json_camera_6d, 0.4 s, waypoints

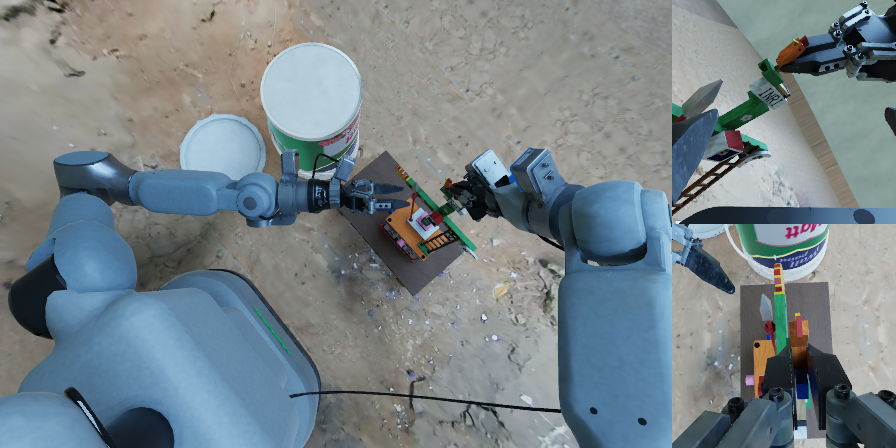R 221 -68 664, -32 -22 92, 75 -65 10, 10. L 136 -54 669, 100 1 -7, -7 36 -93, 101. Camera 1205, 0 -14 -99
{"right": {"position": [0.221, -0.068, 0.664], "rotation": [-0.580, -0.722, -0.376, 0.750, -0.654, 0.100], "gripper": 0.010}, "left": {"position": [0.136, -0.054, 0.669], "rotation": [-0.019, -0.933, -0.359, -0.069, 0.360, -0.931], "gripper": 0.101}}

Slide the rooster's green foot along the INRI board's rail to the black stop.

{"right": {"position": [0.223, -0.065, 0.663], "rotation": [-0.578, -0.724, -0.376, 0.751, -0.652, 0.102], "gripper": 0.000}, "left": {"position": [0.136, -0.054, 0.669], "rotation": [-0.019, -0.933, -0.358, -0.068, 0.359, -0.931], "gripper": 0.101}}
